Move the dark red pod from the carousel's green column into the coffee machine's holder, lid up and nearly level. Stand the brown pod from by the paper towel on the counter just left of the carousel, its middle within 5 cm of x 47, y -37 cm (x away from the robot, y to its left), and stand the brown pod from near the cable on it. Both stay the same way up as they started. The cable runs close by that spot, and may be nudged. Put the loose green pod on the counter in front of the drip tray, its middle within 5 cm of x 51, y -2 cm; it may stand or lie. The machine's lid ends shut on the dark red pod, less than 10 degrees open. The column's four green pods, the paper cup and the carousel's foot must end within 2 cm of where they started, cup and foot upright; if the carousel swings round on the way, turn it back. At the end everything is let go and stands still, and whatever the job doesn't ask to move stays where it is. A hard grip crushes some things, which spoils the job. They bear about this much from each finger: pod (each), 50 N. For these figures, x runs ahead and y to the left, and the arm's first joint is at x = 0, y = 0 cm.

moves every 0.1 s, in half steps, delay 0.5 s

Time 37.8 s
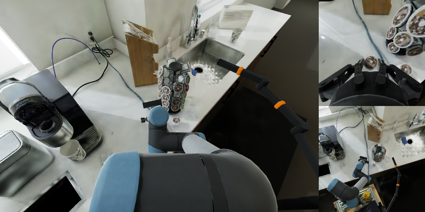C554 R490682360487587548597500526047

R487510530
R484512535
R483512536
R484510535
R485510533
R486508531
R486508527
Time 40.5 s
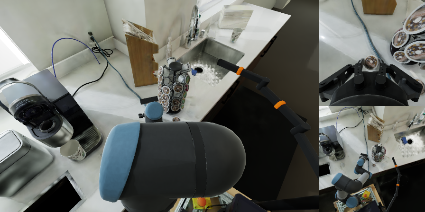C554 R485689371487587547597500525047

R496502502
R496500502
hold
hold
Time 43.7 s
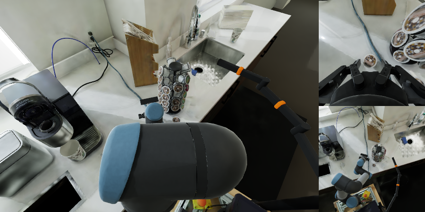C554 R487687370487587548597500526068

R505490499
R503494499
R501496498
hold
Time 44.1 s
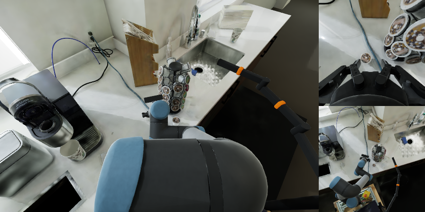C554 R492681368487587548597500526068

hold
hold
hold
hold
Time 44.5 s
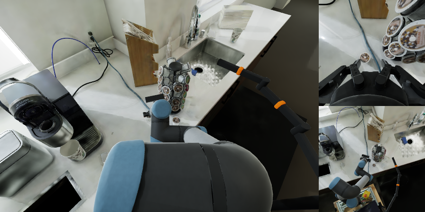C554 R493680368487587548597500526068

R521502496
R575504484498500499500
R637508465
R685510443
R701510428
R672510430
R620506446
R572504466
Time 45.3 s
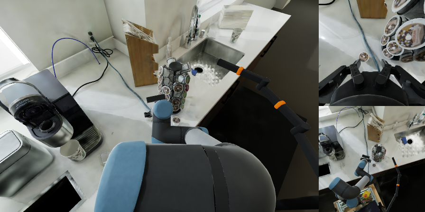C554 R496680367487587548597500526068

R537502480
R517502491
R508502495
hold
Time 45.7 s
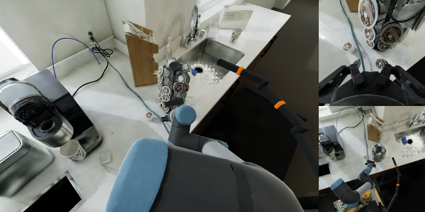C554 R518681360488587548597500526068

hold
hold
hold
hold
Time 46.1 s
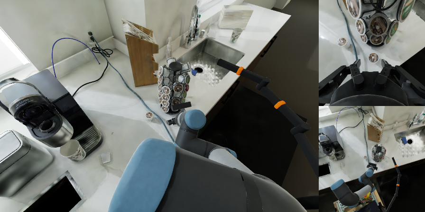C554 R525681357488587548597500526068

R500506507
R503514511
R502520515
R503522518
R504520516
R504520516
R502520515
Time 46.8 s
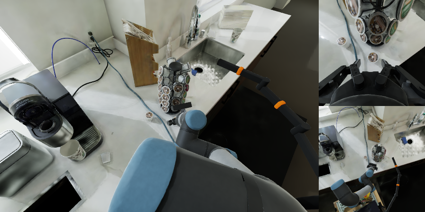C554 R525682357487587548597500526068

R502518515
R501518514
R501516514
R499516513
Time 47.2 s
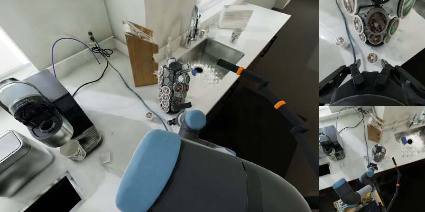C554 R525684358487587548597500526068

R500514512
R498512511
R499510509
R499508509
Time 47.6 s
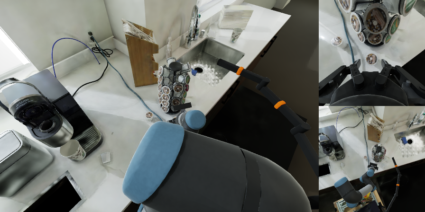C554 R526686360487587548597500526068

R499508509
R499508509
R498508508
R498508508
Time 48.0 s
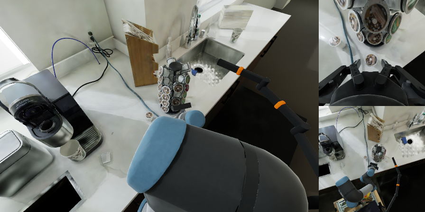C554 R526688361487587548597500526068

R498508508
R498508508
R498508508
R498508508
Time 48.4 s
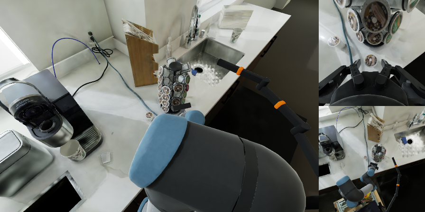C554 R526689361487587548597500526068

R498508508
R498508508
R498508508
R499506506
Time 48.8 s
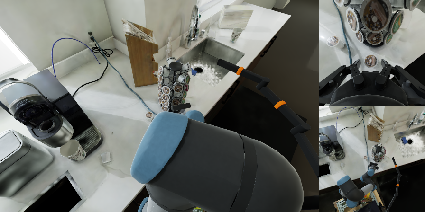C554 R526690362487587548597500526068

R499504506
R500502504
R500502504
R500502504
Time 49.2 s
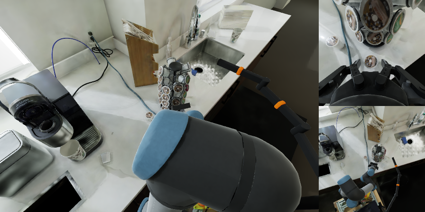C554 R526691362487587548597500526068

hold
hold
hold
hold
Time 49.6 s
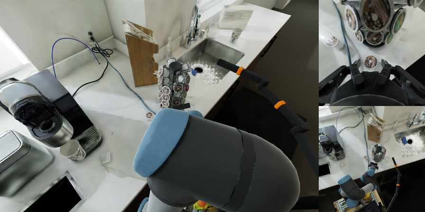C554 R526691363487587548597500526068

hold
hold
R499498497502500501460
R499498497502500501460
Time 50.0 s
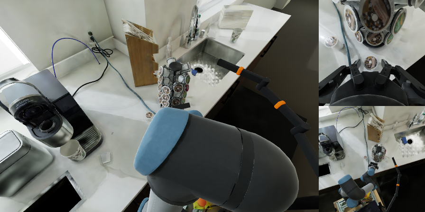C554 R526691363487587548597500526068

R499498497502500501460
R501500498
R501500498500502500460
R501500498500502500460
R501500498500502500460
R500500500500500500460
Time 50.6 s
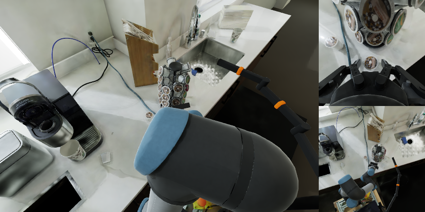C554 R525691363487587548597500526056

hold
hold
hold
hold
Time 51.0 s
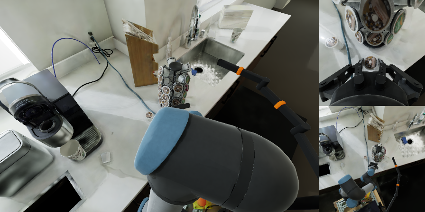C554 R525691363487586549597500525046

R497480501
R493460500500496500490
R475442499500484500490
R456430500500474500490
R431422499500460500490
R413420497500450500490
R400418496500442500490
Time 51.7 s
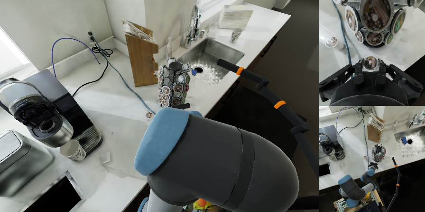C554 R525691363487587548597500525046

R394416495503438499490
R398420495503440499490
R403424496503444499490
R420438497502454501490
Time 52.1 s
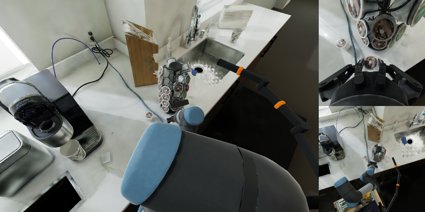C554 R520683362482587546593500536046

R437450497502464501490
R456466500502476501490
R472478500502486501490
R483486501500492500490
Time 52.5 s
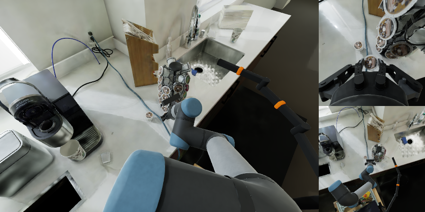C554 R509675362472587541583500556046

R490490501
R493492503
R495494504
R498494503
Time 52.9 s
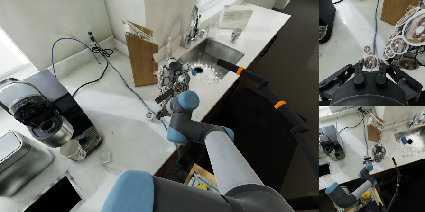C554 R502669361466587536573500568046

R498496503
hold
hold
hold
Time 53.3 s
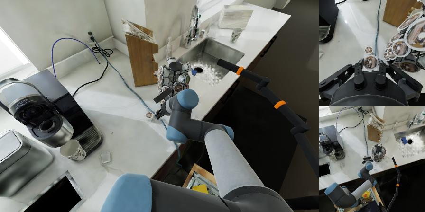C554 R500668361465587535571501570046

hold
hold
R492508505
R484512511
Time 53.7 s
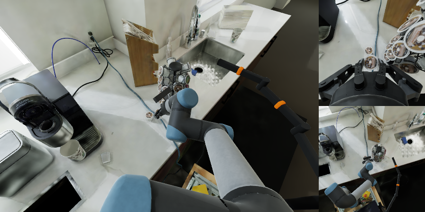C554 R500667361465587535571500570046

R475518515
R476518516
R473520519
R472520520
R469522521
R470522519
R469522521
R469522521
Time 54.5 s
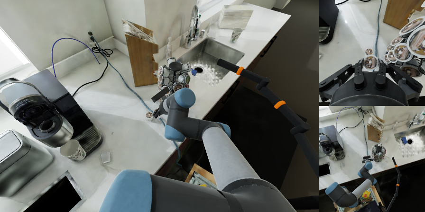C554 R497668363465587535571500570046

R470522519
R473520519
R475520515
R477518515
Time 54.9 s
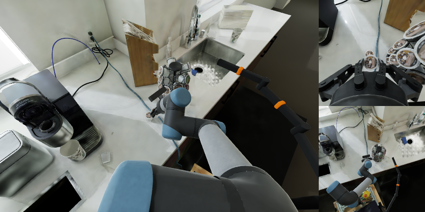C554 R493671365465587535571500570046

R480518514
R481518512
R484518511
R484516511
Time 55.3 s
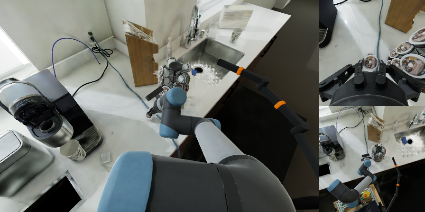C554 R490672368465587535571500570046

R485516510
R488514509
R489512507
R490512506
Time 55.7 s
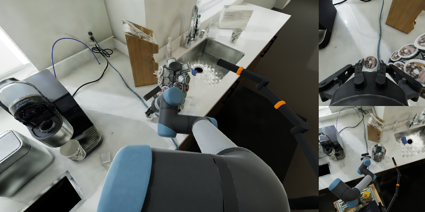C554 R488674369465587535571500570046

R492510505
R493512503
R495512504
R496512502
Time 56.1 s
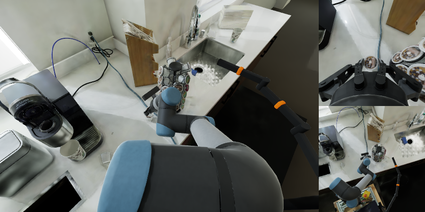C554 R486675370465587535571500570046

R496512502
R497512501
R497514501
R499514502
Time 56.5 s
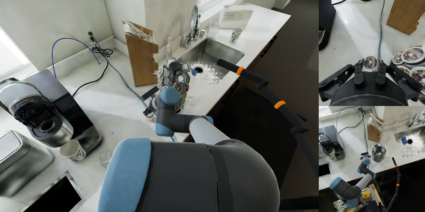C554 R485676371465587535571500570046

R499514502
R497514501
R498514499
R498514499
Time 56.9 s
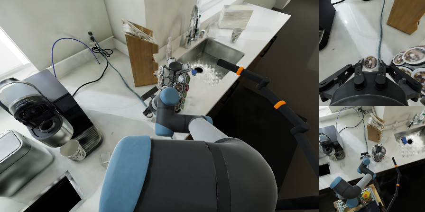C554 R485677371465587535571500570046

R498514499
R498512499
R498510499
R499510497
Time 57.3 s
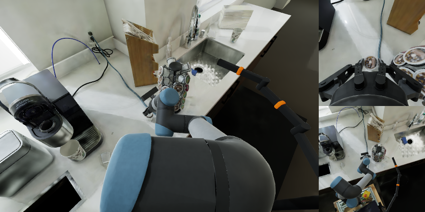C554 R484678372465587536571500570046

R499508497
R499508497
R499506497
R499506497
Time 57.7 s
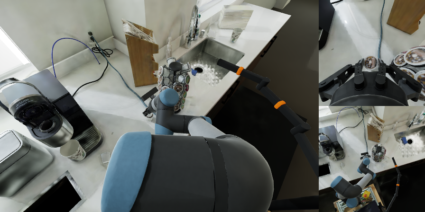C554 R484679372465587536571500570046

R499504497
hold
hold
hold
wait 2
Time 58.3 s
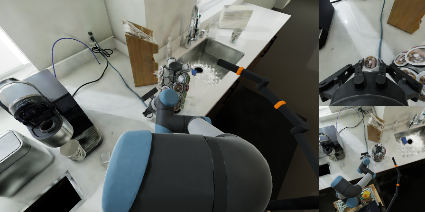C554 R484680372465587535571500570046

R500498500502500501523
R502498501502500501523
R502498501502500501523
R502498501500500500523
R502498501500500500519
R502498501500500500505
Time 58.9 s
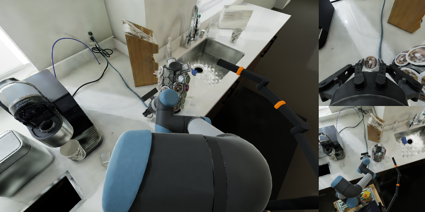C554 R484680372465587535571500570046

hold
hold
hold
hold
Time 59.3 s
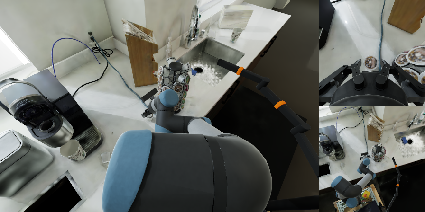C554 R484680371465587535571500570068

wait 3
R509480493
R516464484
R544438466
R566420448
R589406429
R605400418
R608402415
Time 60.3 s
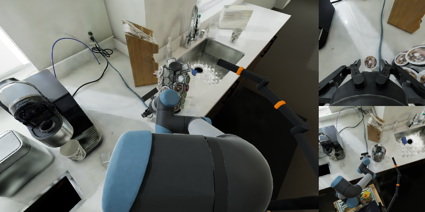C554 R485678371465587536571500570068

R608406415
R590424428
R572440441
R548462459
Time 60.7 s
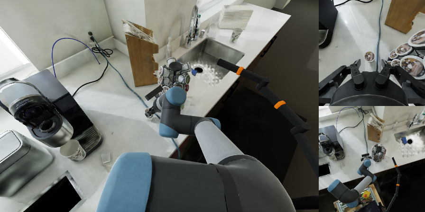C554 R493668365465586536571500570068

R528480472
R515492483
R506500490
R501502494
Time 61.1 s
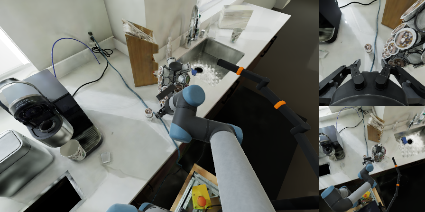C554 R505658357465586536571500570068

R500504496
R499504497
R499504497
hold
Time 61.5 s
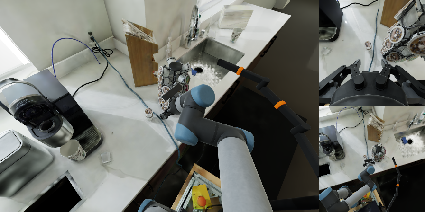C554 R509654354465586536571500570068

hold
hold
hold
hold
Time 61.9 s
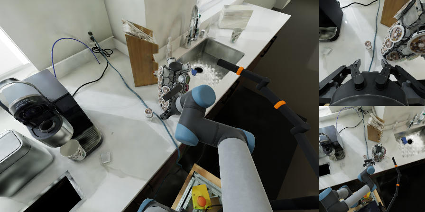C554 R509654353465587536571500570068

R501500503501500503500
R504504505498498511500
R509506508495498525500
R519504511493498543500
R532494521495500560500
R549480531500506574500
R570460546508514584500
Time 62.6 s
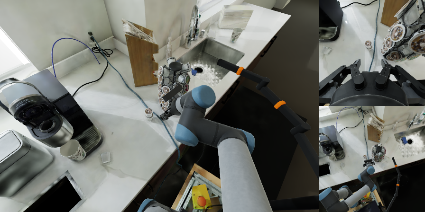C554 R509654353464586535571501570068

R596442557516522591500
R622428568523532590500
R646420571529540585500
R657422568531546574500
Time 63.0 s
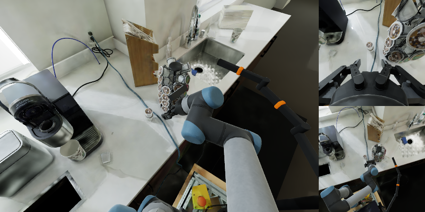C554 R511655354451581533569513571068

R652430558529544561500
R625448544523536544500
R588466529516526528500
R554480518510516515500
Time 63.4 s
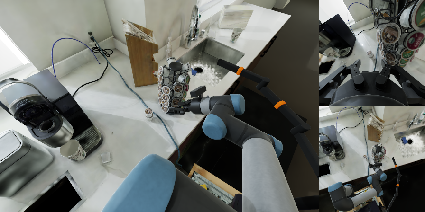C554 R520649360428557540565535567068

R530490508505508508500
R516494505
R508498502
R505498503
